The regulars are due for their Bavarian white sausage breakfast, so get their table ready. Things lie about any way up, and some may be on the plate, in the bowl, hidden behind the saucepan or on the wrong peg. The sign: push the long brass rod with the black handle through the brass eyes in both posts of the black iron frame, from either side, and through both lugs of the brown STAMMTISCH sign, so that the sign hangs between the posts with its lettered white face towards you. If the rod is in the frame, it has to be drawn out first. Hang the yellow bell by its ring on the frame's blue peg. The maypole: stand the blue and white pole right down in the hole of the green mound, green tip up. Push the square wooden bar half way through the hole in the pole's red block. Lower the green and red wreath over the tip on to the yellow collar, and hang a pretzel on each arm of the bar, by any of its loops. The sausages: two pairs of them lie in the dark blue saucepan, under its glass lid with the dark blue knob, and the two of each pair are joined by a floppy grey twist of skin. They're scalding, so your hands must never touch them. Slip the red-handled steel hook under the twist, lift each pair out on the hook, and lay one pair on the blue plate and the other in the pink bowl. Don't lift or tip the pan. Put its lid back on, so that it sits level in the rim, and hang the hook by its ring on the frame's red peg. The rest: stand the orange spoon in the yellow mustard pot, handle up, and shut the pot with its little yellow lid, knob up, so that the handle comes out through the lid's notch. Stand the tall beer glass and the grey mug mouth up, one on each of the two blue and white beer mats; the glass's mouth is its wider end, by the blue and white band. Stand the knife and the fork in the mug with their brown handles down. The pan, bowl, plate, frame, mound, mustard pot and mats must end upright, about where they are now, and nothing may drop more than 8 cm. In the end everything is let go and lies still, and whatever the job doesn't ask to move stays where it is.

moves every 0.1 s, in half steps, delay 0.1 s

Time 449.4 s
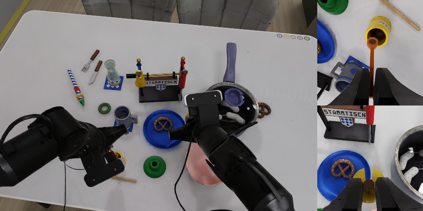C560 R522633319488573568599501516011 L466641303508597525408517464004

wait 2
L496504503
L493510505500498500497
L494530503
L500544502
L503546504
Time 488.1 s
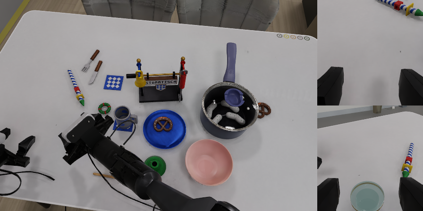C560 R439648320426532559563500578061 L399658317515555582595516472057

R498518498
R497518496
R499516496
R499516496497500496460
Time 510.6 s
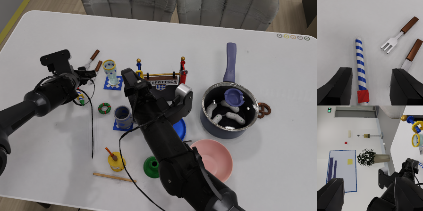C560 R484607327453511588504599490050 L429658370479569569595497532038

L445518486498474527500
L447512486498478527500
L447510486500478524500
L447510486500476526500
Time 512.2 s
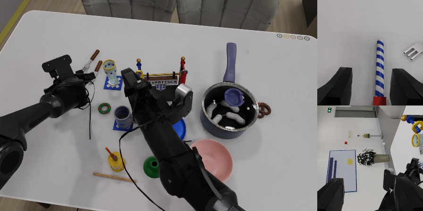C560 R484607327453511588504599490050 L423662369460564566588506548038

L489502494499496504500
L493502497
L497502496
L498500498
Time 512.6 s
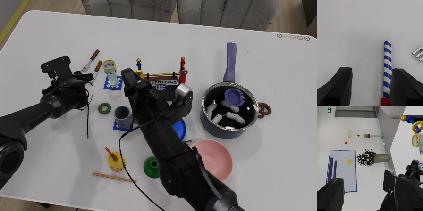C560 R484607327453511588504599490050 L421662368457563564586509550038

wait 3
L509508507499502494500
L518518513498506488500
L528526522499510482500
L537528529501512478500
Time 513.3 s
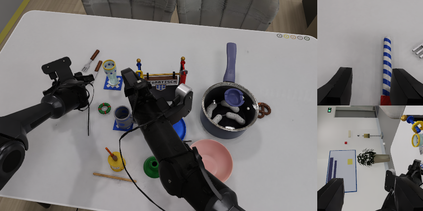C560 R484607327453511588504599490050 L422664368459565564587507549038

L521524531502508484500
L507518531502504490500
L498512529501502494500
L496508527501502494500
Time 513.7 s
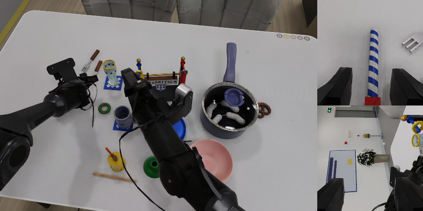C560 R484607327453511588504599490050 L424670371465567565589503545038

L498504525503502493500
L499504522503500493500
L499504522503500493500
L501500520503500493500
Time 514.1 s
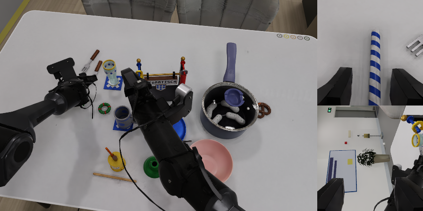C560 R484607327453511588504599490050 L423672374464568565589503545038

L500500516503500493500
L500502516503502493500
L502502512503502493500
L501502510501502494500
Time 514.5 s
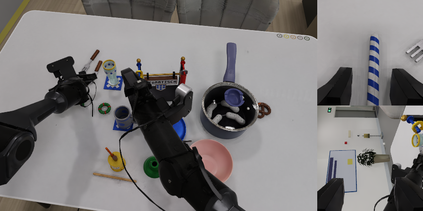C560 R484607327453511588504599490050 L422672375464567565589503546038

L503502510
L503502510
L503502508
L503502506
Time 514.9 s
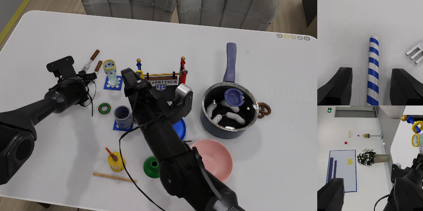C560 R484607327453511588504599490050 L422672376465567565589502546038

L505502505501500496463
L505502503501500496463
L500500502500500498479
L500502500500500498490
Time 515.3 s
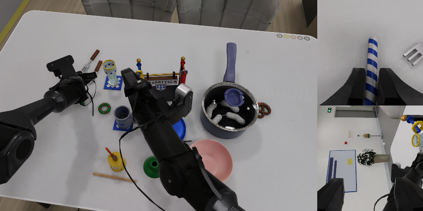C560 R484607327453511588504599490050 L423672377466567566589500545011

L500500500500500500490
L500500500500500500490
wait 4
R512498498501500492500
R526496496504500483500
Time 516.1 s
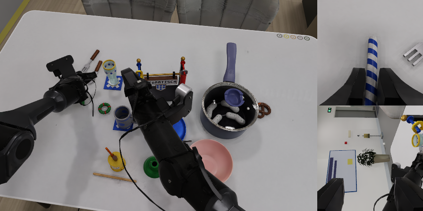C560 R484607327453511588505599490050 L422672377467568566589500545011

R549494493506500471500
R565486488509500462500
R579480484510502456500
R583482484509502452500
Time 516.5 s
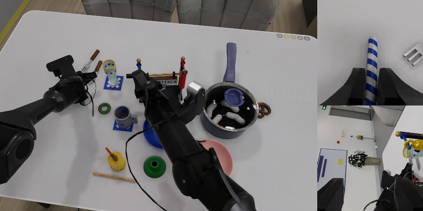C560 R492606327455516588520598493050 L422672377467568566589500545011

R559488487507500465500
R555490488506500469500
R557492488505500467500
R557494488505502467500
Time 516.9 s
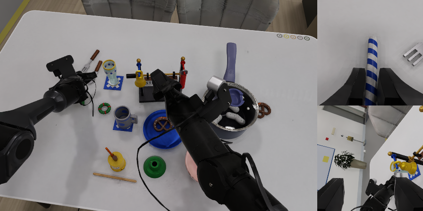C560 R503603325459520589539592497050 L422672377467568566589500545011

R551492488504502471500
R535496491503502479500
R525498494500502488500
R514502498 L500488500
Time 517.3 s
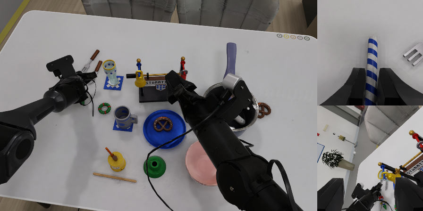C560 R511601323462523590553585501050 L422672377467568566589500545011

R506504499 L502476500
R502506500 L502464502
R500506500 L502450502502502500490
R500506500 L504450499502506502490
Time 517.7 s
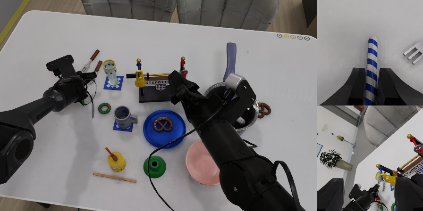C560 R512600323463523590555583501050 L423672376467569564589501545011

R500504500 L504452497503510504490
R500504500 L504458489498516510490
L509464480494522513490
L519462475490530518490
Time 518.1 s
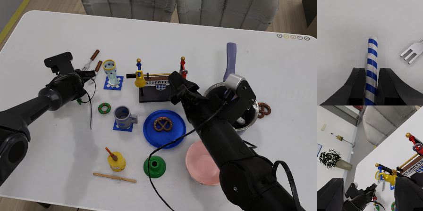C560 R512601323463524590555584500050 L423667375468569565592505540011

L528458472489536522490
L538456472489540524490
L548456471490542526490
L556456471490544526490
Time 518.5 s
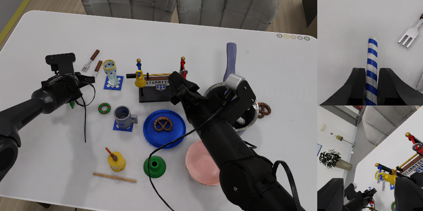C560 R512601323463524590554584500050 L424663370470571564595519523011

L558458471490544526490
L558460469490544526490
L556462466490542526490
L553464464490542526490
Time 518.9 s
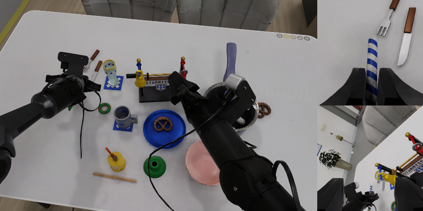C560 R512601323463524590554584500050 L432658365475571566594535497011

L551466464490542526490
L551468464490542526490
L551470464490542526490
L553472462492542525490
